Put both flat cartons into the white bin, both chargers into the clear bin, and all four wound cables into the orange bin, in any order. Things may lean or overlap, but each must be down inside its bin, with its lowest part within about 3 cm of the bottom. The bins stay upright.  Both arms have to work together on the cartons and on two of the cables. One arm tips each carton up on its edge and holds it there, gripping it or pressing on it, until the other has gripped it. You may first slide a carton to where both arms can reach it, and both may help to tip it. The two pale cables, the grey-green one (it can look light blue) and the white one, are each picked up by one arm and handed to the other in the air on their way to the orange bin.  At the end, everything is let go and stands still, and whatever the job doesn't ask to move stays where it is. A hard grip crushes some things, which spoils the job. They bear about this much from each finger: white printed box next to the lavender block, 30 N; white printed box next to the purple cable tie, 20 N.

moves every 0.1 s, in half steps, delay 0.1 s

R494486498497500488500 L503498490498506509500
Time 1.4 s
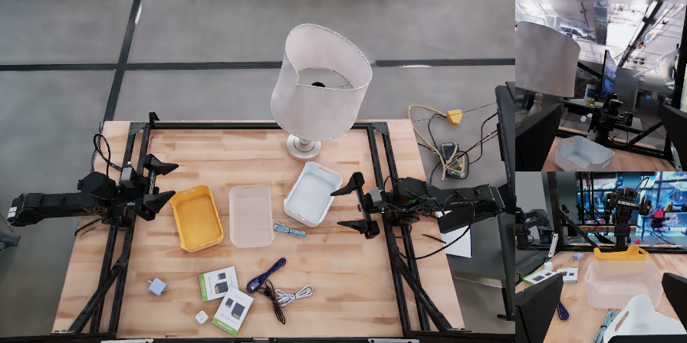C565 R552712319401502487487501599080 L448687332593464510504483402080

R486474495494502478500 L504498481498510519500
R473460489489506452494 L496512452496524542495
R461460485486510429494 L487532425495538564495
R455468483487514418481 L476558409499544577488
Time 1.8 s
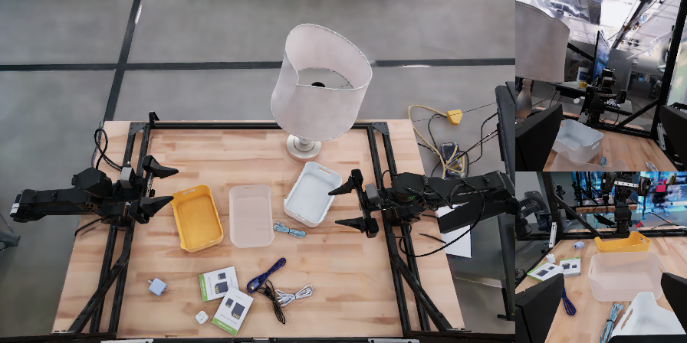C565 R548705317406532489492511599075 L448690323600491495494480402076

R454486485491518413484 L467568405502544580491
R452506484499522412477 L462580404511542581495
R453522482506524409485 L461586405516542582500
R456544482514526412491 L460586407524540578500
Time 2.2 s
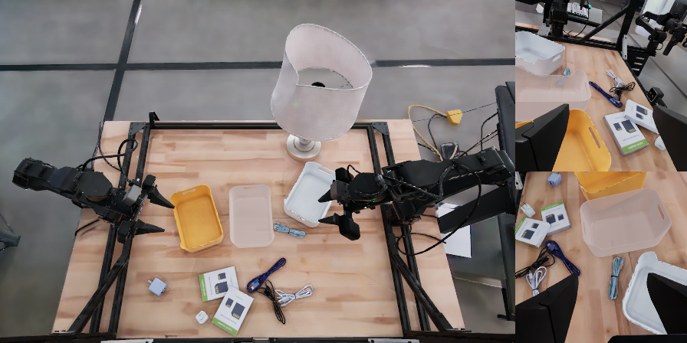C565 R539706313442581500515510598048 L440706303583546469477478405067

R455562483521526413500 L457586407526540578500
R458594486525522424500 L458590406537538573500
R462614487528518433500 L460590407543538570500
R473628489522512454500 L463598409551536566500
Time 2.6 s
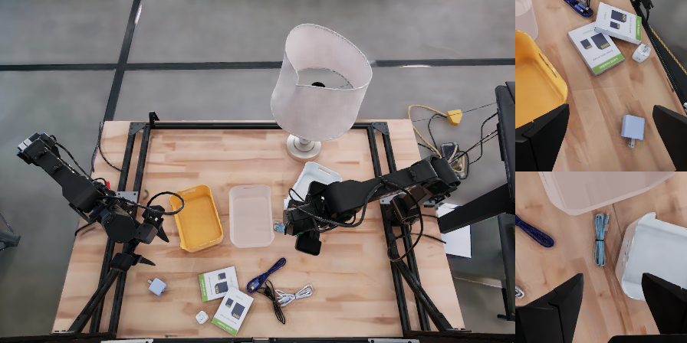C565 R531724310494598521529482594046 L431726284538588470462485409067

R482628491516508469500 L466600412554532561500
R488594496508504486500 L473586429545526544500
R494562498505502494500 L479568449534518531500
R500526500 L489536474518508516500
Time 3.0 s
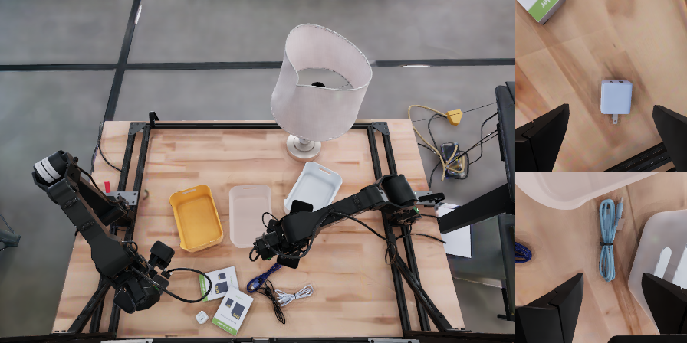C565 R528743309508596528528471591046 L425744270503600496448498415067

R500510500 L496512492505502506500
L502500501
hold
hold
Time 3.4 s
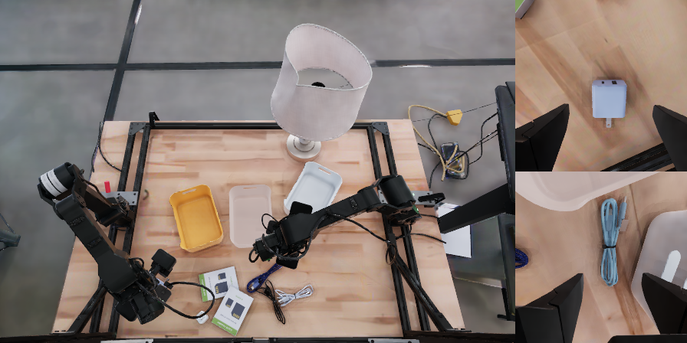C565 R528744309508596528529471591046 L424746270500600499447499415067

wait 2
R502508507 L496508502
R504514511500498500500 L492516504
R506526515500496500500 L489528504
R505536516 L492538504
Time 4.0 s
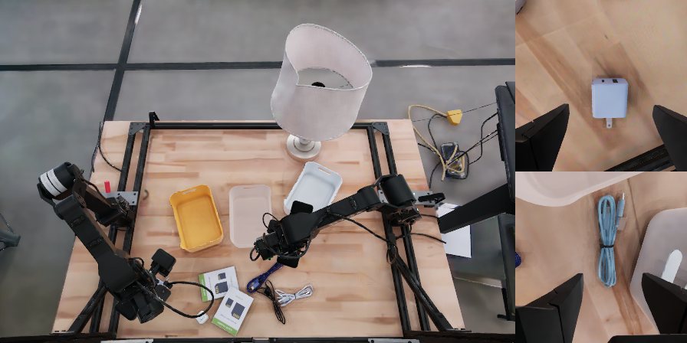C565 R529747311508596529528470591046 L423749270499600499447499415067

R504540515 L496540502
R502538514 L500536500
R501526508 L500522500
R502516504 L500510500
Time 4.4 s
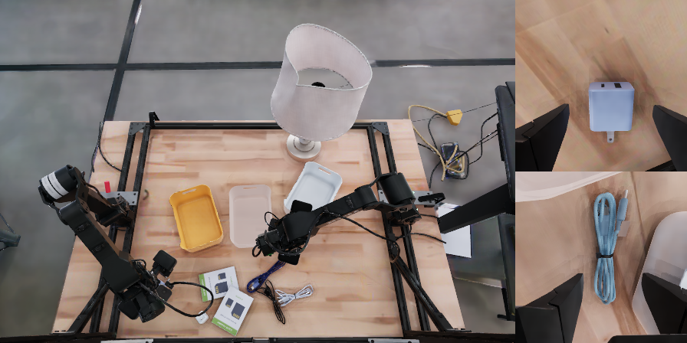C565 R530754314507596528528471591046 L422755270500600498447499415067

R499506502
hold
hold
hold
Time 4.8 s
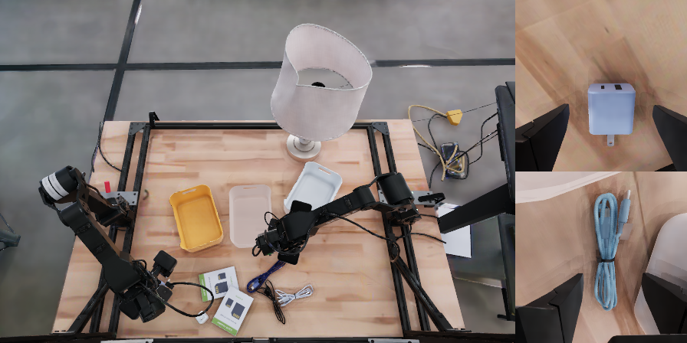C565 R529754314507596528528471591046 L422756270500600499447499415067

hold
R502506501 L500504500
R500508500 L500508500
R501510498 L499508502
R500508500 L499508502
R500508500 L499510502
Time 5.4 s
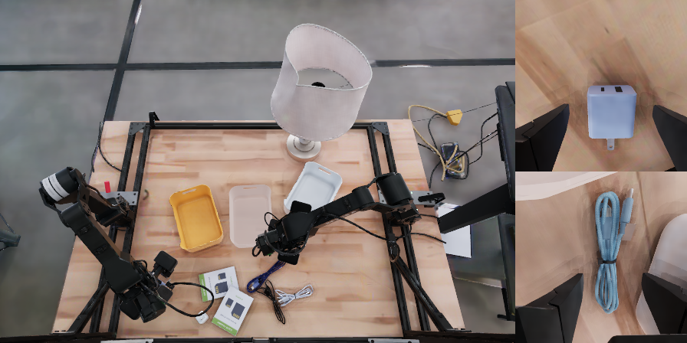C565 R530756314508596528528471591046 L422757270500600498447498415067

R500508500 L500510500
R500510500 L500508500
R500510500 L500508500
R500510500 L500508500
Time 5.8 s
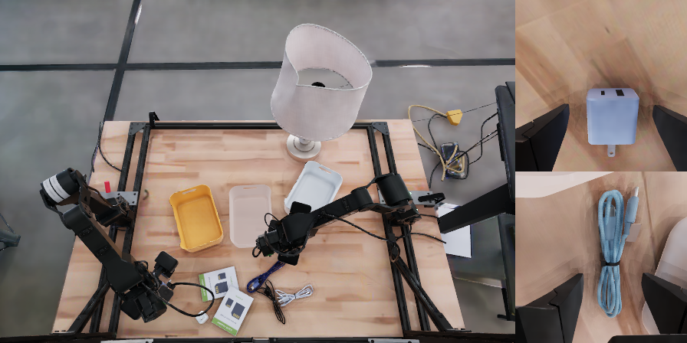C565 R530757314508596528528471591046 L422759270500600498447498415067

R500508500 L499510502
R500500500 L500500500
L500500500
hold
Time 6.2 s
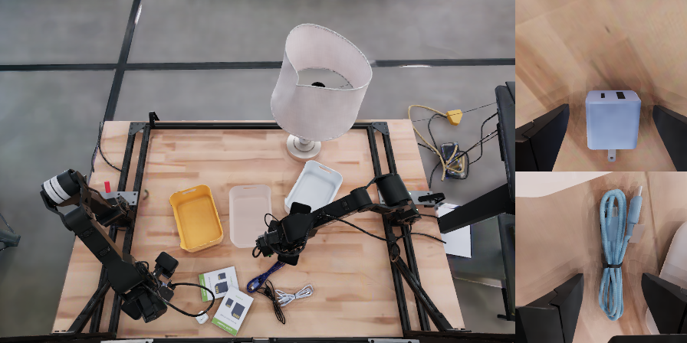C565 R530758314508596528528471591046 L422759270500600499447499415067

hold
R500502500500500500460 L499504502500500500460
R500498500500500500460 L502506501500500500460
R501498498500500500466 L500506500500500500460
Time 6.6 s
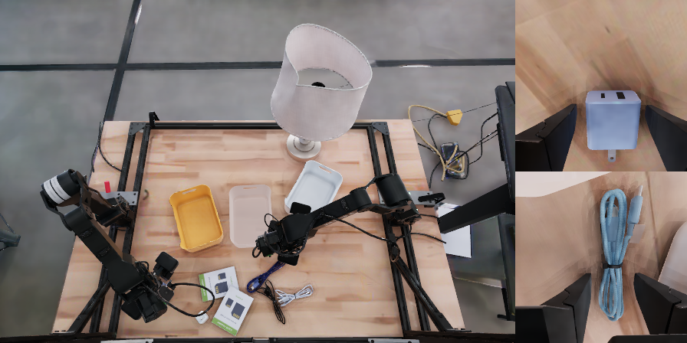C565 R530758314508596528528470591014 L422760270500600498447498415038

R500498500500500500486 L500502500500500500462
L499502502500500500462
L499502502500500500462
hold
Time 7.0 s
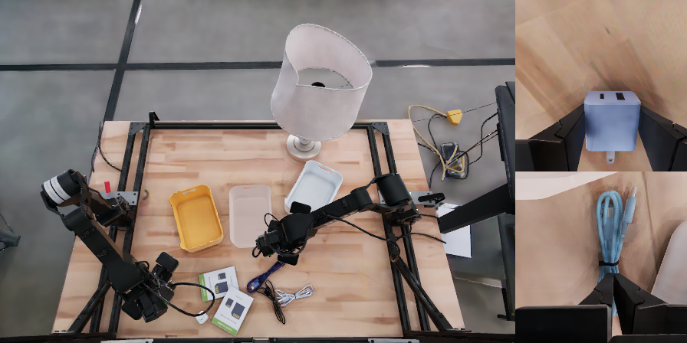C565 R529757314507595529528470591000 L423760270500600498447498415038

hold
R502498501500500500534
R502494501500500500534
R503494502492512501526
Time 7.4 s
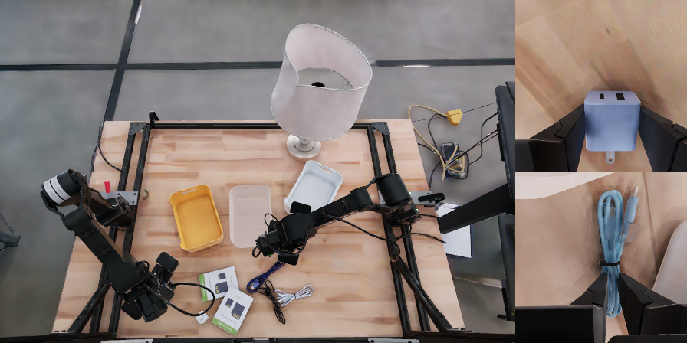C565 R530757314508596528528471591026 L423760270500600498447498415038

R504496501486522502507
R500502500490516503500
R500508500496506502500
R498506499
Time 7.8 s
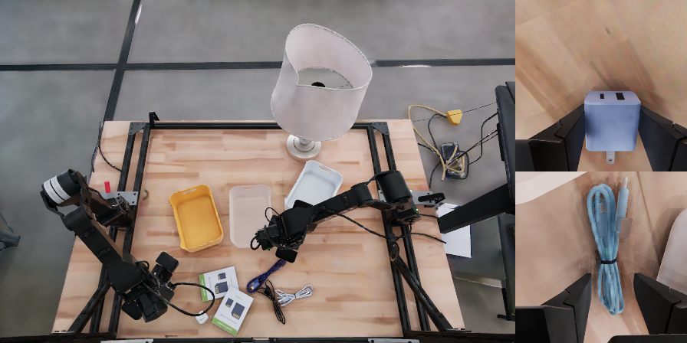C565 R530758314509597522537476590033 L423760270500600498447498415038

R499504502
R499504502502500501466
R500508500500500500466
R500504500500500500479
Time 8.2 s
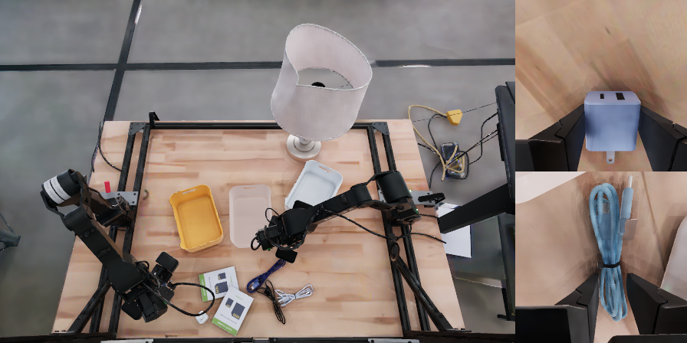C565 R530759314509597522537476590012 L423760270500600498447498415038

R500500500500500500488
R498500499500500500488
R497500500500500500488 L497502500
hold
hold
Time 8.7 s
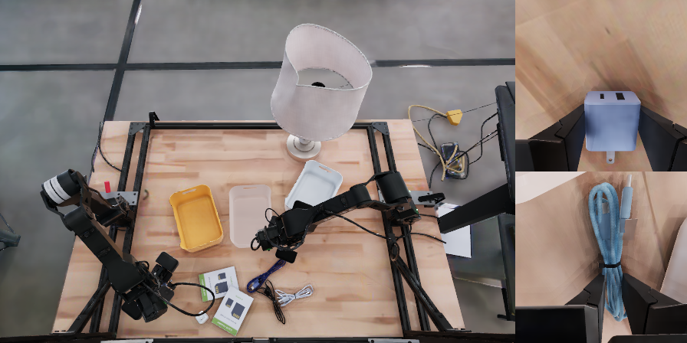C565 R530759314509597522537476590012 L423760270500600498447498415038

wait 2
R498490499 L499492502
R501482498 L499482502
R501446496499498504490 L508452506500498500490
R500416497501496508490 L517428510500496500490
R494384491501490518490 L545410529500490500490
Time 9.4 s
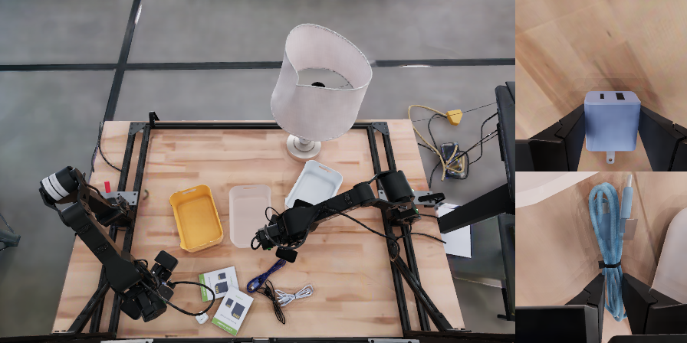C565 R530750313506597522537478590012 L424752271500600498449498414038

R494366488500486523490 L568406546500484500490
R487356480499482532490 L594418558500478497490
R484356475501478536490 L605432567500476497490
R477358465501476546490 L614450574501474498490
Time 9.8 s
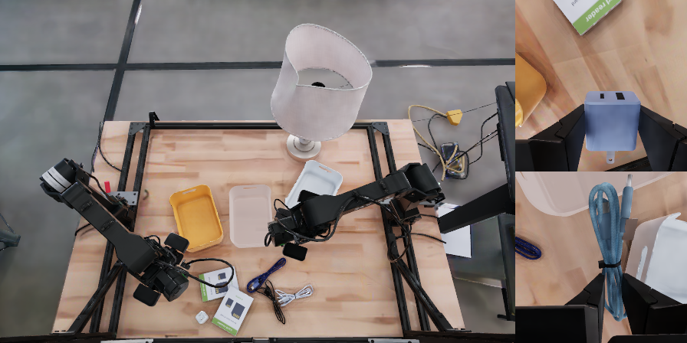C565 R527724310485597521529484594012 L442736282500600498461498408038

R471360455503474552490 L619458575501472498490
R460372440503472562490 L620474576501472498490
R452382428501470571490 L620482576501472498490
R442414418501472581490 L620500576500472500490
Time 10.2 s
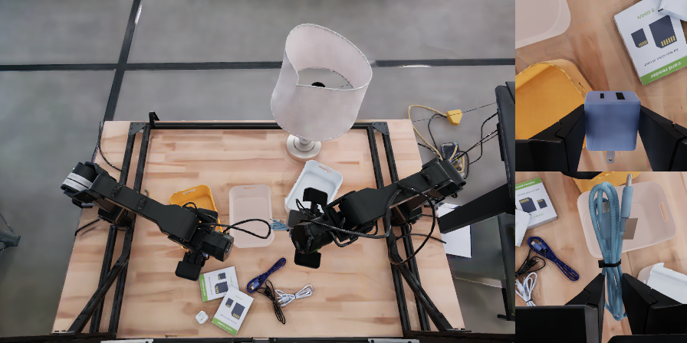C565 R519698298443581515514492599012 L466731297501600499480499402038

R436442412499474587490 L619512575500472500490
R437504417497480583490 L613538570500474500490
R442546424494486578490 L605556564501476498490
R454594445494492561490 L578576546500482500490
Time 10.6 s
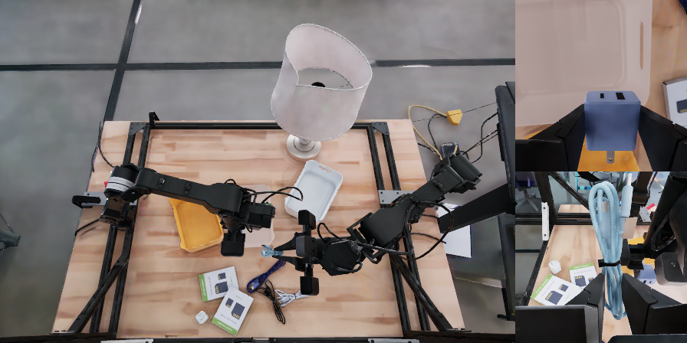C565 R506698281407537502501498600012 L489738311500600499498499400038

R465616461493496545490 L557582533500488500490
R474610481495498529490 L531574516
R484594491496500519490 L515560506
R492550497496500512490 L504546501
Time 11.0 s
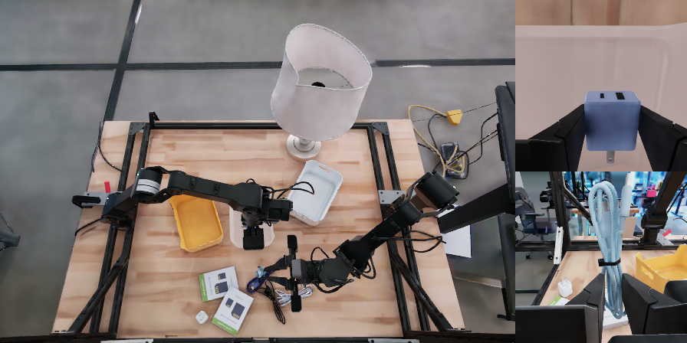C565 R500719275401513499499501600012 L496753316500600500504500400038

R498522499 L503538500
L503520500500498497514
L500510500500498500512
L500502500500500500511
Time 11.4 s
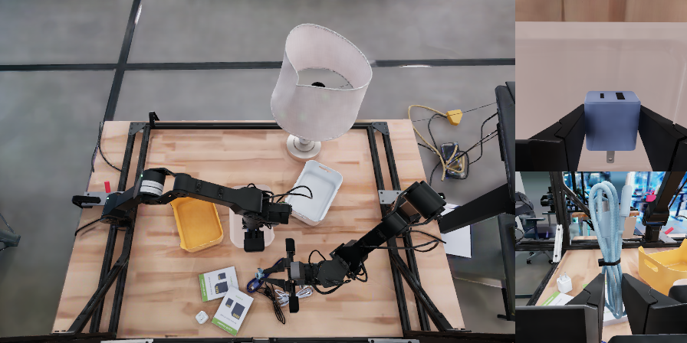C565 R500722275401511499499502600012 L496758316501600499505499400048

hold
L500488500
L501474498
L498438493503502492500
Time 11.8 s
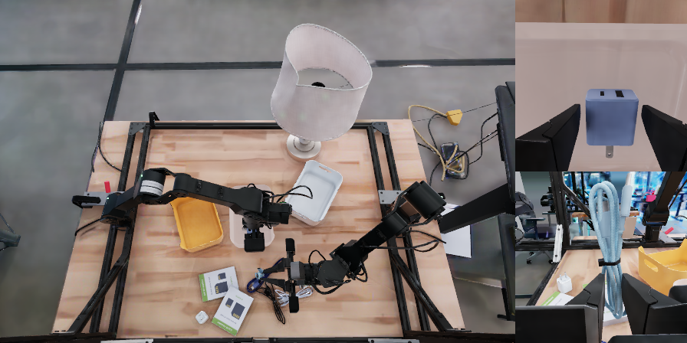C565 R500722275401511499499502600012 L496756316501600499505499400049

L496408485505506484500
L494390465510514460500
L490392450516520442500
L492408431518522423506
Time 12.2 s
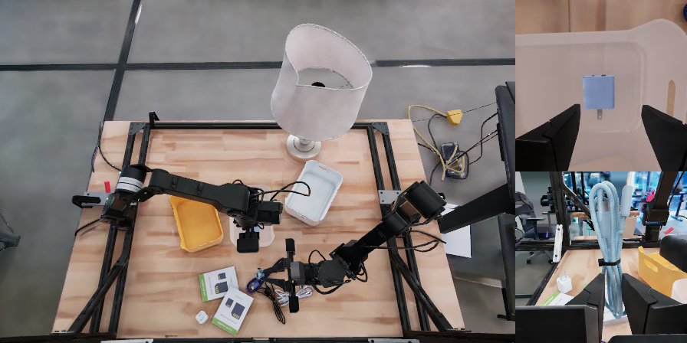C565 R500722275401511499499502600012 L496737310525597505497506400049

L491424423515520414506
L489444419509516409500
L491452416503512407500
L493464417492506408500
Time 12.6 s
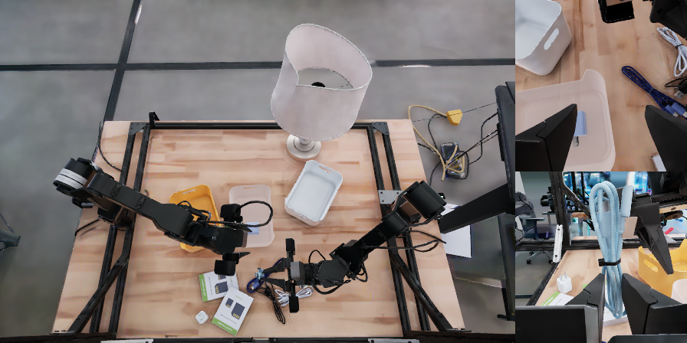C565 R500722275401511499499502600012 L495724293577564505492517402055

L494468415482502408500
L508474423473500419500
L519480429472498428500
L539488455479498454500
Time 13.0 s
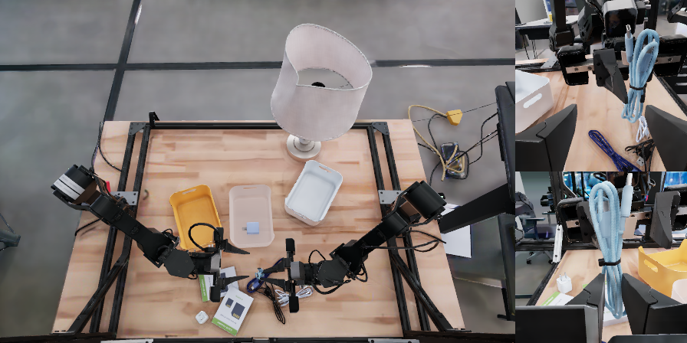C565 R500722275401511499499502600012 L497718277599511498498504400055

L551494476488498476500
L550496493496500492500
L538498496
L521494498498502499460
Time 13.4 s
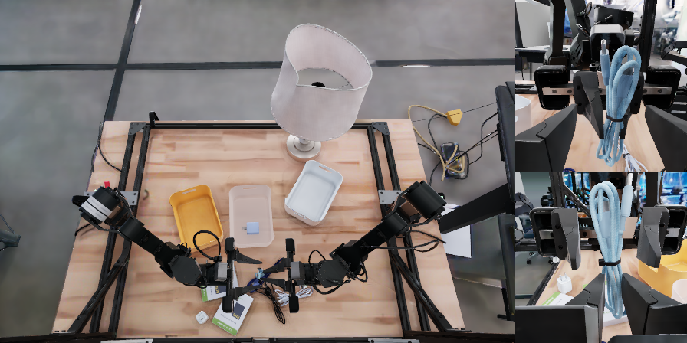C565 R500722275401511499499502600012 L506717274600500499499499400055

L510500500500500500460
L503500500500500500460
L501498498500500500477
L502496501500500500490
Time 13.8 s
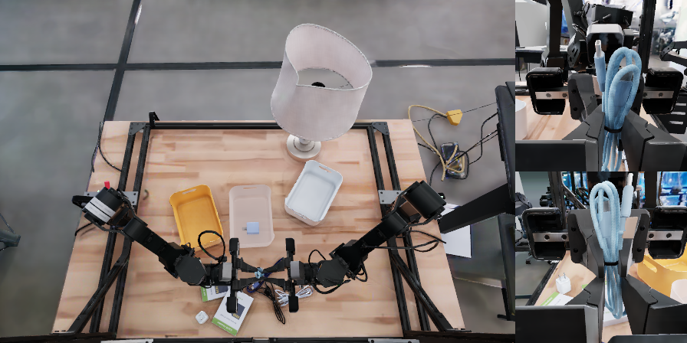C565 R500722275401511499500502600012 L507717274600500498498500400009

L500498500500500500492
L500500503500498500492
L502498501500498500492
hold
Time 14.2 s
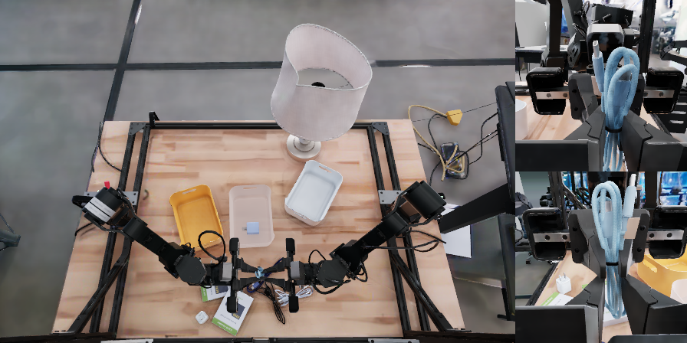C565 R500722275401511499499502600012 L507717274600501498498500400008

hold
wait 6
R499502502502500501532
R500500500500500500532
R500502500500500500526
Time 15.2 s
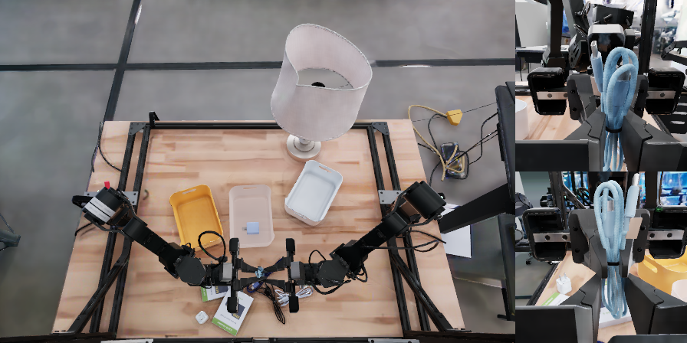C565 R500722275401511499499502600036 L507717274600501499499500400008

R500498500500500500507
hold
hold
hold
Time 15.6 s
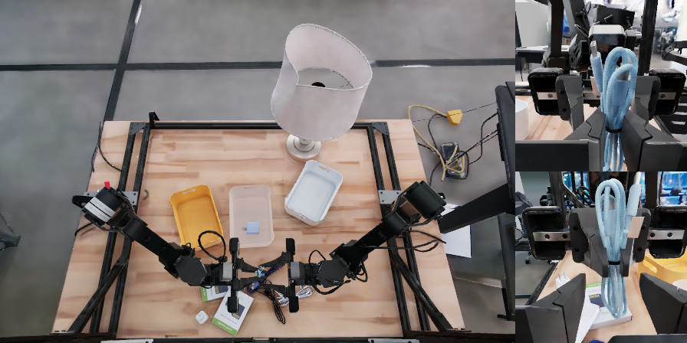C565 R500722275401511499499502600042 L507717274600501499499500400008

R503498500 L498500499
R506500499 L497500500
R527496498501498496500 L483498502502502501492
R545492497503496492500 L471498505505500504492
R554494491510488470505 L453500519525502517492
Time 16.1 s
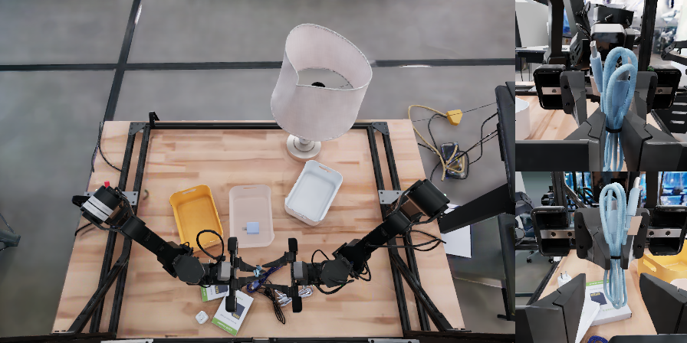C565 R504721275401513498498501600042 L504716275600501498498500400008

R555500487519480449505 L442498534543502530492
R554524481521476426505 L435512553561506546492
R552540477521476416500 L431522561569508555492
R553550480518482410500 L427532567570514563492
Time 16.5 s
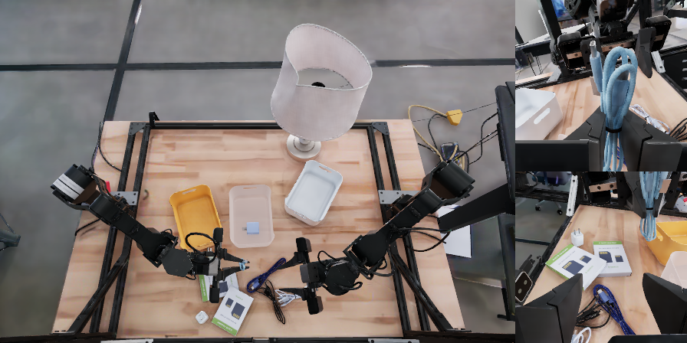C565 R516724271418556489482493598048 L492718284596529500489536407008

R553560480516488406500 L425536566565518567492
R553570480514498405500 L423542569558522572492
R553572480511504406500 L421544571553526573492
R544568485509508422500 L417550573544530578492
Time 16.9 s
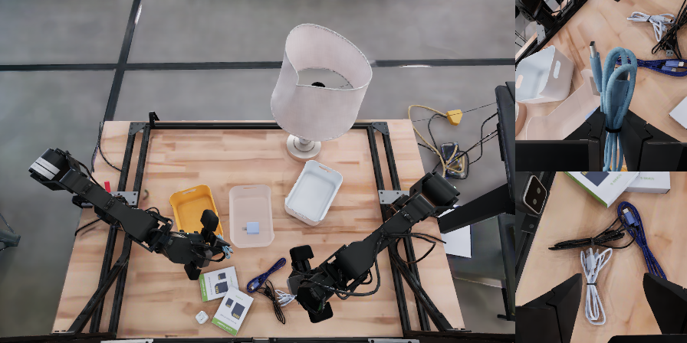C565 R527737267470595495476498597048 L476726298571570509453556432008

R537562488508508436500 L416556574537530581492
R520540493505506464500 L416564574524532584492
R511520496502502484500 L416570574516532585492
R501506498 L426574564507528573492
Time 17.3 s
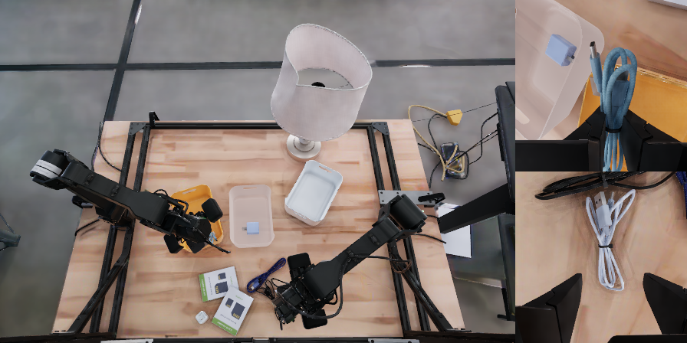C565 R532745266499600499479501598048 L458739314524596513415528455008

L436576555501524561492
L462570534497514538492
L480560517497506520492
L492548504500502507492
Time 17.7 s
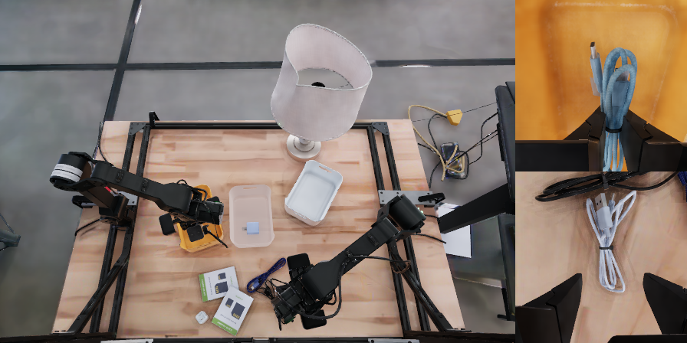C565 R532745266499600499480501598048 L448752322497599512406501466008

L496538502
L500522500500500500518
L500510500500500500518
L498502499500500500514
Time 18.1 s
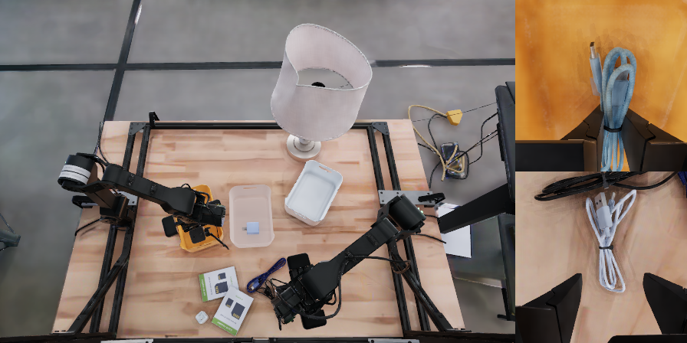C565 R532745266499600499480501598048 L448757322496599512406500466023

hold
L499486502
L499472502
L500436487500498500500
